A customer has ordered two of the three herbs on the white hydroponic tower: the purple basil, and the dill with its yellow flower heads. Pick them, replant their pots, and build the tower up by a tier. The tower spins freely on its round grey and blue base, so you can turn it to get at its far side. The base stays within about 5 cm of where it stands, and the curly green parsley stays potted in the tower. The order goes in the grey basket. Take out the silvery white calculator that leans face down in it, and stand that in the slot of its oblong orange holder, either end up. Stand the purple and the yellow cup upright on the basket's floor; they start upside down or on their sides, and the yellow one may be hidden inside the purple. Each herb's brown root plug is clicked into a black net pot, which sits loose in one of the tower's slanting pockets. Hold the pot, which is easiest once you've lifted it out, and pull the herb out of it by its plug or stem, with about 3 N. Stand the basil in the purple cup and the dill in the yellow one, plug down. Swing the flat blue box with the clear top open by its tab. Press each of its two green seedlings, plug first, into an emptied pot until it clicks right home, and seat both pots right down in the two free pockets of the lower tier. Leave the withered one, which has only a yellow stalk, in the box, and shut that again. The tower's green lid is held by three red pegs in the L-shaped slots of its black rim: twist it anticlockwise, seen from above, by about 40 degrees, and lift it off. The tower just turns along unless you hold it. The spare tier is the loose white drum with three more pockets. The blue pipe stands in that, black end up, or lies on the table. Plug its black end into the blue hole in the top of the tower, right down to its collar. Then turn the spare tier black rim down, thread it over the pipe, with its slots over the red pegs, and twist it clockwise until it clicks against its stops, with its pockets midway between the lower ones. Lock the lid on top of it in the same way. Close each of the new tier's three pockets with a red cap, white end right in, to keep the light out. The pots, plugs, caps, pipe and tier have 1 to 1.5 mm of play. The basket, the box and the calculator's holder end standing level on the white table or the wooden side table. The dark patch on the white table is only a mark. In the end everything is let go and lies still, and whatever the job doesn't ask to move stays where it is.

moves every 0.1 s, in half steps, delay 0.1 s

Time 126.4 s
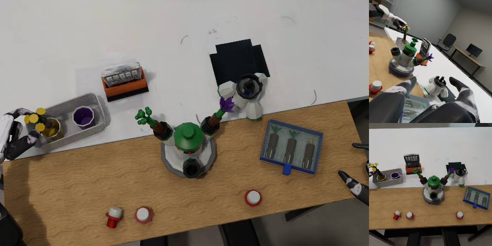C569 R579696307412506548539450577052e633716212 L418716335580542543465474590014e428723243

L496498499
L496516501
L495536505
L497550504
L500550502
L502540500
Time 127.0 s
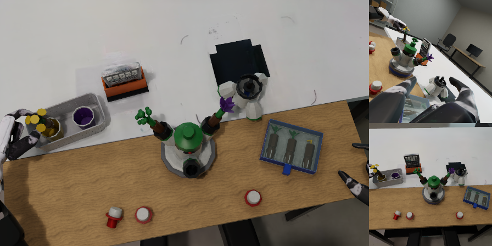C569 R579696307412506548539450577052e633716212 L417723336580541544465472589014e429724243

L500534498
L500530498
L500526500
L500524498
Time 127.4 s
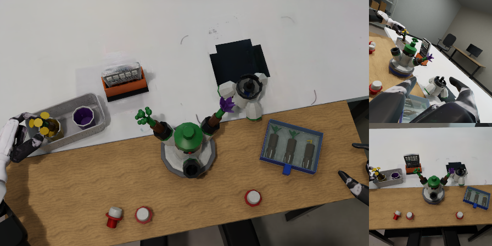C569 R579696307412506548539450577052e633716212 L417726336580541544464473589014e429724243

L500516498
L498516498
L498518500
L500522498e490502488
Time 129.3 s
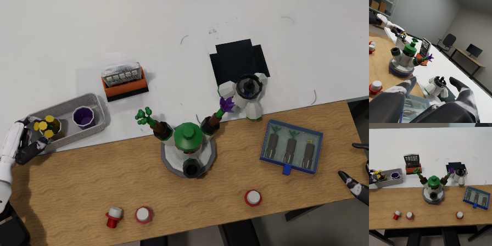C569 R579696307412506548539450577053e633716212 L418731336580541544465473590014e428724242

R496524497510500471526 L496502497500498500523
R498534500511500465514 L480490487500498500515
R500534500511500463500 L463478476498498500505
R500536500511498463500 L457466465500498500500
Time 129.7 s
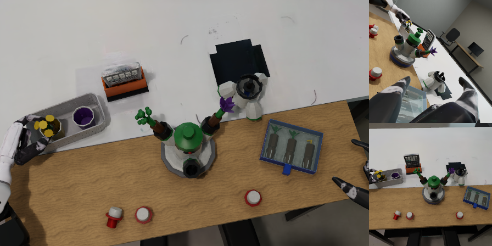C569 R578700307415520550526435571076e633715212 L416729335580541544465473590027e427725240

R498534498511498463500 L457458461502496500500
R498536500510500461500 L476464454507494497500
R498534500511500463500 L491468448509492493500
R500532500511498465500 L507472438509490491500e513538437
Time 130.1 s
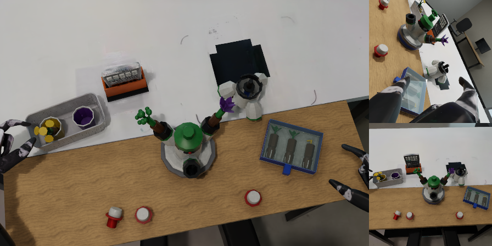C569 R577707306423538552504423563076e635713213 L412718326579535550460469586028e426727233

R500532500511498465500 L518474434510490489500e524542433
R502520500507500477500 L513490451505492493500
R500516500505500481500 L513488453507492491500
R500518500507500477500 L516476446512490490500
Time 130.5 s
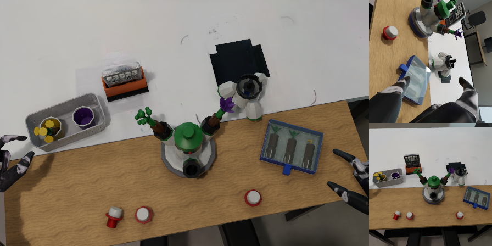C569 R576711306430547553491420559076e636712213 L414713318579528555454467583028e430732226

R500520500507500477500 L517472442512488490500
R500520502507500477500 L517474440510488487500
R500522502508500475500 L519470438512488488500
R500520500509500477500e511486508 L519470438514488488500
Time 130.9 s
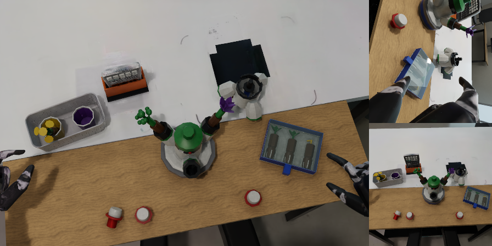C569 R576715305438555556476419554076e637711213 L418705308576516563446463576028e437737219

R500518502509500477500e511486508 L519470438512490488500
R500516502510500473500 L520468436512488488500
R498514502510500475500 L517468438512488488500
R496520499510498471500 L510486463507492493500
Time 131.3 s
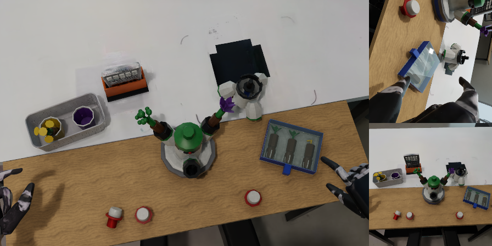C569 R575719305450562561460421547076e638710214 L422697295572503569438461568028e444741214

R496526499513498466500 L502500486
R496526501513500464500 L498504498
R496526501513500466500 L498504498
R494524501513498466500 L496504497
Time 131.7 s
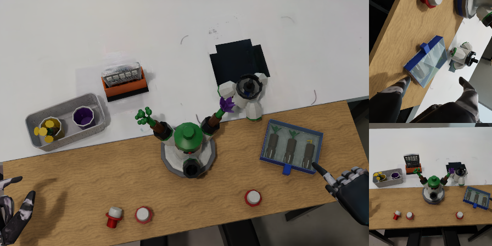C569 R574724305464566566442429540076e638710215 L423697295572503569437461567028e447742213

R494526499513498466500 L496504497
R494524501515498466500 L498504500
R494524501515500466500 L498504500
R494524501513500466500 L498504500
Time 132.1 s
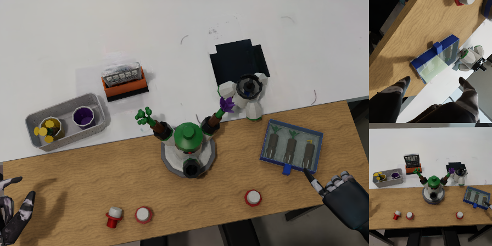C569 R574730304481567572424444532076e637710216 L422697294572503570437461567028e447742212

R492524499513500468500
R492524501515498468500 L498504500
R492526501515498468500
R492526501513500466500
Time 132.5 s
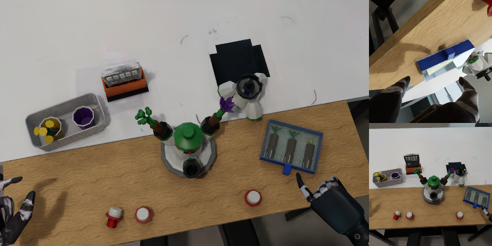C569 R573737304500560580410465526076e635713216 L422697294572503570436461567028e447742212

R490526499513500466500
R488524498515498468500
R490524501513498470500
R494516501507500483500
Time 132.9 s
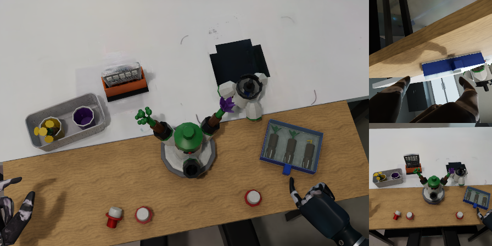C569 R571742303511551585404484522076e633716217 L422697294571503570436461567028e447742212

R494512501506500487500
R498514502507500483500
R496518499507500481500 Le506500511
R498512502504500488500 Le506500511
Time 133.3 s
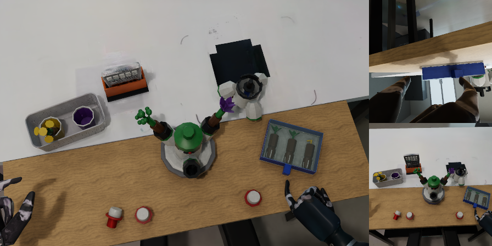C569 R571743303516545588402494521076e632718217 L422698294571503570436462566028e447742212

R496512501503500490500
R497514504506500485500 L502494500
R498518502507500483500 L502496500
R498512502504502488500e500500512
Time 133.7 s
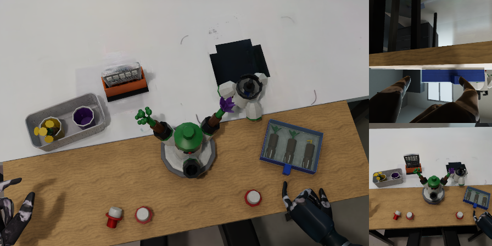C569 R570747303520540589402503521076e630719217 L422698294571503570436462566028e448742213

R500506502e504496513
R501498504
R505494507
R503498505
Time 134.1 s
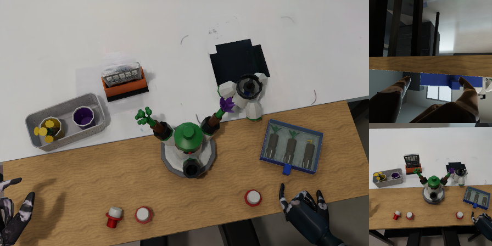C569 R569747302521540589402504521076e630719219 L422698294571503570436462566028e448742213

R503498505
R503498505
R502500502
hold
R504500503
R504500503
R504500503
R504500503
R502500502
R506500515
R510500528
R511498534
R509494534
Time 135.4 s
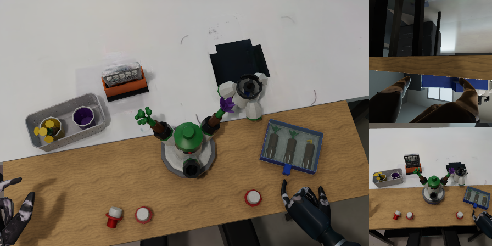C569 R572748307522540589403505522076e631719221 L422698294571503570436462567028e448742213

R506484525504498499500
R503474521506498499500
R504462517508500499500
R504448517512500498500
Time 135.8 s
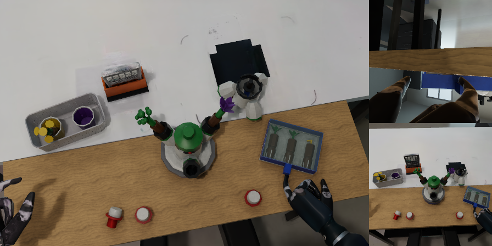C569 R572745310522538590402506521076e632717224 L422698294571503570436462567028e448742213

R505434523515500496500e520474529
R506430527517500496500e521470535
R509424538519498495500
R510426544521498495500
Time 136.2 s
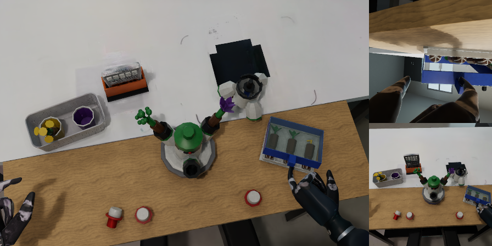C569 R574734314523529593403506522076e634714228 L422698294571503570436462567028e448742213

R512432552521500495500
R514438557519500495500
R515448563519500495500
R518454567519500495500
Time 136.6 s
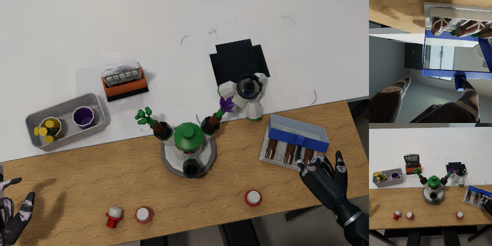C569 R577723325524516596403507523076e635711235 L422698294571503570436462567028e448742213

R518464571519500497500
R518470567519500497500
R513480548512500498500
R508488540510500499500
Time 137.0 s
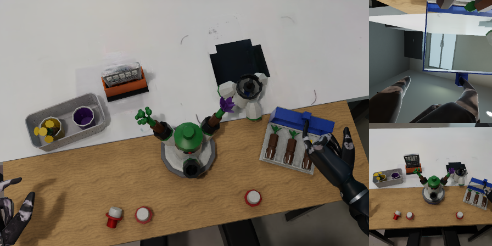C569 R580719335524507597403508524076e634710240 L422698294571503570436462567028e448742213

R507492537510500499500
R507496535508500499500
R504496529506500499500
R501496518
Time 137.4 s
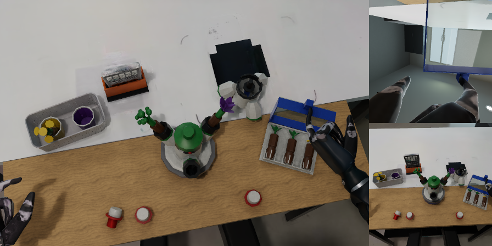C569 R582718341525501597403508524076e632711243 L422698294571503570436462567028e448742213

R498498514504500501500
R498500514
R500502516504498501500
R500500516
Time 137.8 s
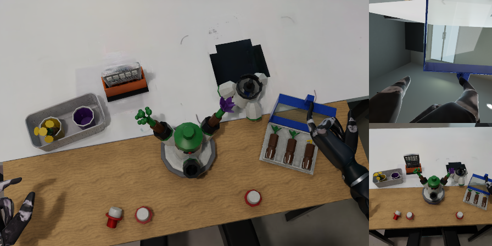C569 R583718343524499597403507524076e631712245 L422698294571503570436462567028e448742213

R502502516504500499500
R500500512
R497500506
R496500501
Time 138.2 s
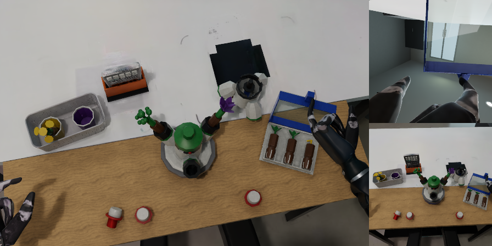C569 R583719346525497597403508525076e630712246 L422698294571503570436462567028e448742213

R496500501
hold
R496500499
R496500499
R496500499
R496500499
R496500499
R496500499
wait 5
R490490482496500501500
R483482465492500503500
R475486464481500507460
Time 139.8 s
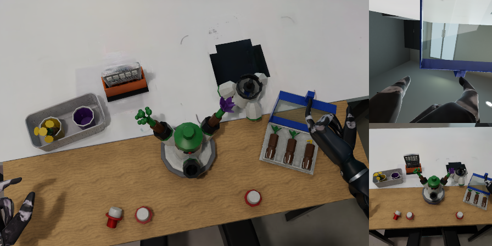C569 R580717342523502597403506523067e631711246 L422698294571503570436462567028e448742213

R480498471473500508460
R477500480468500509479
R476496486466502509500
R471492490468502509500
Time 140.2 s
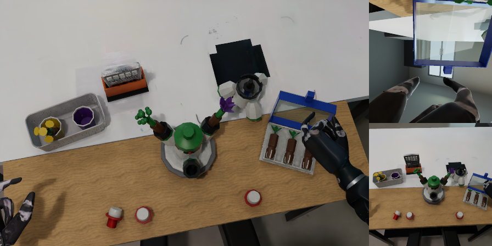C569 R575719338524528593403504523038e633708249 L422698294571503570436462567028e448742213

R469490491468500511500e509450546
R469492491468500511500e511442550
R478484499471500508500
R478480501473500508500
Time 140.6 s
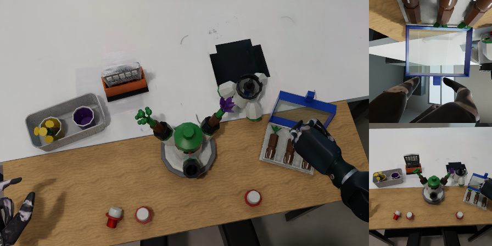C569 R570721335520551584403501523038e633702255 L422698294571503570436462567028e448742213

R472492496470500510500
R472498496468500511500e495452546
R472502496466502511500e495446548
R479496503469504507500
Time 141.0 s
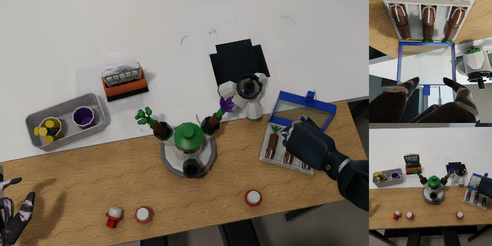C569 R563725331514573567402499522038e631697263 L422698294571503570436462567028e448742213

R479492507472504510500
R472508500468500511500e487466536
R471524494466500511500e485466536
R476524500470502510500
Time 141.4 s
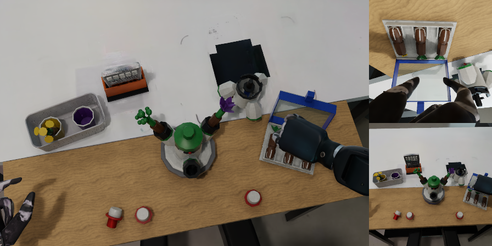C569 R558729329509588546403498523038e629692269 L422698294571503570436462567028e448742213

R479522507476502509500
R482526501481500507500
R484528498485500506500e491482519
R490526499490500502500e495474518
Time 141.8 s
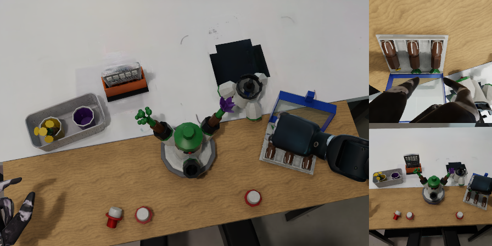C569 R554734329504594533403496525038e626690273 L422698294571503570436462567028e448742213

R497514506496500501500
R500504512498502502500
R499512504
R498516502494500501500e496480512
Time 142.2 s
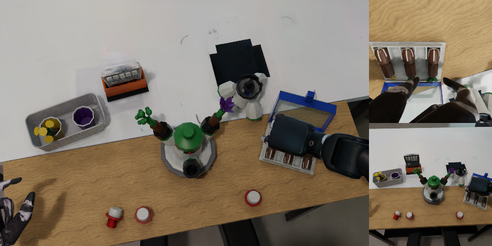C569 R554738330504595530403496525038e625687275 L422698294571503570436462567028e448742213

R496518497493500503500e496476514
R501508506
R502496512
R501500504
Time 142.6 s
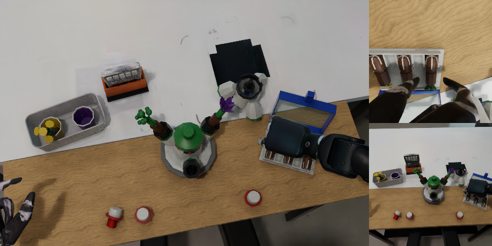C569 R553740330503596528403495525038e624686277 L422698294571503570436462567028e448742213

Re499488504
Re499488504
R504496503
R503492505
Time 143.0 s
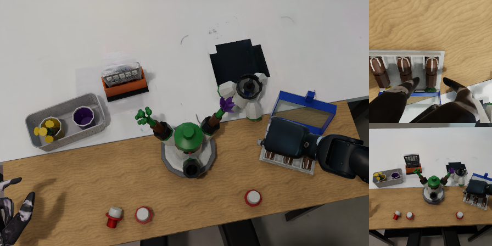C569 R553741329503596528403496525038e624685277 L422698294571503570436462567028e448742213

R504496503
hold
hold
hold
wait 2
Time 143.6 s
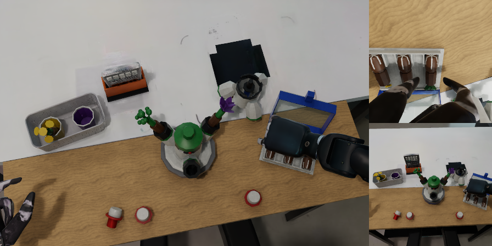C569 R553740330503596528403496525038e624684277 L422698294571503570436462567028e448742213

hold
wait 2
R501518504498496500500
R501534508498494500500
R501540510
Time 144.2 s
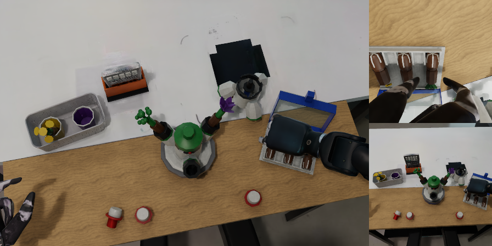C569 R554742332503596529403495524038e624685278 L422698294571503570436462567029e448742213

R495536503e486500512
R497526495e493494509
R498506502
R497498504500498500465
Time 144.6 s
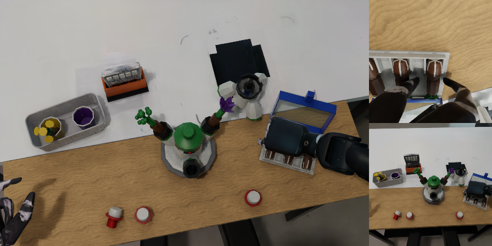C569 R554746332502596528403496523037e622685278 L422698294571503570436462567029e448742213

R498502500500498500465
R498504498500500500485
R499504496500500500485
R499504496498500500485
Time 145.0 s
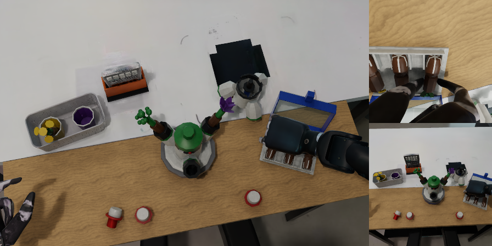C569 R554746333502596528403495523020e622684279 L422698294571503570436462567029e448742213

R499482496
R497460495
R494432497
R496414501e511434506
R501440504e507448505
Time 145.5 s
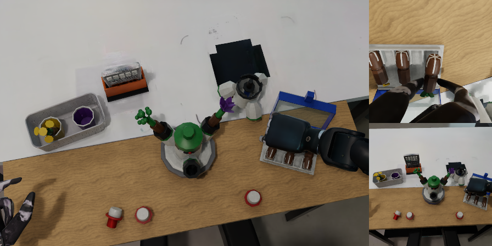C569 R553737331501597524403495524020e623680279 L422698294571503570436462567029e448742213

R502466510507498497490
R501490504
hold
hold
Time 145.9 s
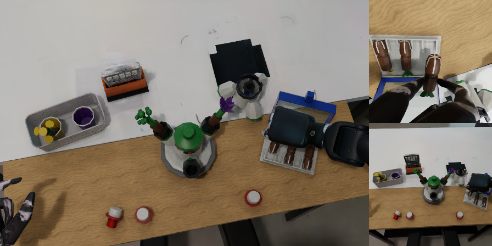C569 R553733332502596527403495523020e624675280 L422698294571503570436462567029e448742213

hold
R480482485495498509490
R460464472487498520490
R454456469487498522490
R453454473487500522490
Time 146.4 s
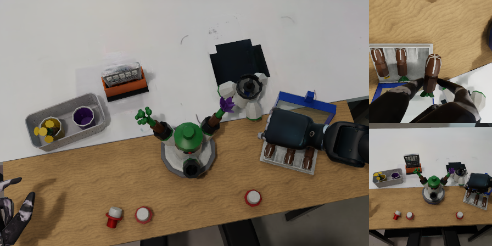C569 R548728328492598520404487523020e624674280 L422698294571503570436462567029e448742213

R452452471484500524490
R459458478487498520490e495482505
R457460477487498522490e495484507
R453450479484500528490
